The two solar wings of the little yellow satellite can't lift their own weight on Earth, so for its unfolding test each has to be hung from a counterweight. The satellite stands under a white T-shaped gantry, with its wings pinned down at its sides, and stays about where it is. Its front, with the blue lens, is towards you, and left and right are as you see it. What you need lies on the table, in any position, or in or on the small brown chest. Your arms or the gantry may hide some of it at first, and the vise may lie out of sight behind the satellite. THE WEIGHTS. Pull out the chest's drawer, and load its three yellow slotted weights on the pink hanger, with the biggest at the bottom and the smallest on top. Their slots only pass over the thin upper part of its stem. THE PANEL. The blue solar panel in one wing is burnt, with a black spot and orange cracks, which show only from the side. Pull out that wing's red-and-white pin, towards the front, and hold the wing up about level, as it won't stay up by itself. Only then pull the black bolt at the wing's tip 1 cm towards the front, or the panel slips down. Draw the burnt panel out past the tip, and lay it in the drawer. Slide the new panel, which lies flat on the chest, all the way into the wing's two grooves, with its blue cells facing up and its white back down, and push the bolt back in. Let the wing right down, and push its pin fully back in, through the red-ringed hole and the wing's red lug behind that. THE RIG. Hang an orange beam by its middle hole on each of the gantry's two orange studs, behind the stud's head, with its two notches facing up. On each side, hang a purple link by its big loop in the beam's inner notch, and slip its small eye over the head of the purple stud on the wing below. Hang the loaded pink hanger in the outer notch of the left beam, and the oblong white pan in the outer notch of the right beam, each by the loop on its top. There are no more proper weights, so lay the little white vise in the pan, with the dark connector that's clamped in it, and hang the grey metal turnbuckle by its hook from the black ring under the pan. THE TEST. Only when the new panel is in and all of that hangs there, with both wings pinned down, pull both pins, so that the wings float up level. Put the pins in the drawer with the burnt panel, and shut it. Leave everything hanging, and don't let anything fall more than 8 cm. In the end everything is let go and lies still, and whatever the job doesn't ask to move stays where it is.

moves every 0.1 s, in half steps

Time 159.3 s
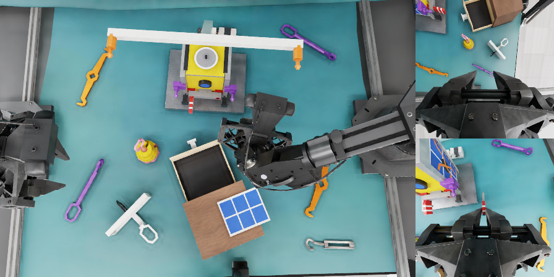C579 R528681296510576564598505479007 L435644260538592488503486401045

R548532500506472489494
R540528501505478491494
R527532498503486492494
R517534498502490494494
R511534496502492494494
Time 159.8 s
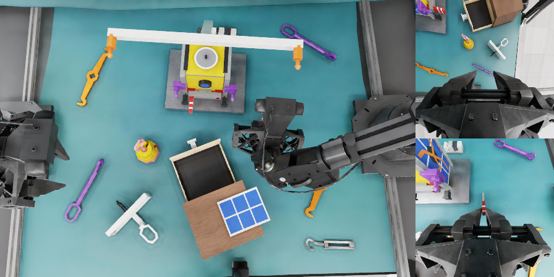C579 R535686298505575566600501492007 L435644260538592488503486401045

R512534494502494494494
R511534496502496494494
R509532495
R508532493
R508528493
